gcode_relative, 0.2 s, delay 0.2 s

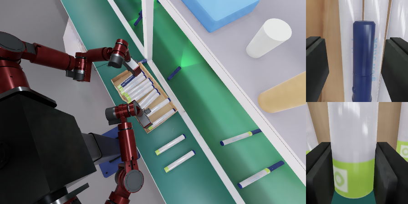R 394 -1 77, 14 1 -99, 11 -99 1, 25. L 468 294 91, 7 2 -100, 24 -97 0, 39. Camera 344 -169 940, 16 25 -96, 87 -49 2

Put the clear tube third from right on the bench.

T1 G91 G1 X-0.7 Y-0.4 Z11.4 A0.0 B0.0 C0.0 S15.6
T2 G91 G1 X0.0 Y0.0 Z0.0 A0.0 B0.0 C0.0 S37.8
